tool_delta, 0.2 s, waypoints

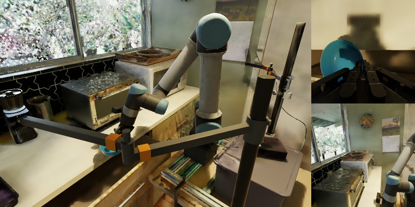R -179 569 782, -34 93 -9, 57 28 77, 4. Camera 642, 0 42 91, 100 0 0

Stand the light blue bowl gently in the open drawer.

R462505526501500502496
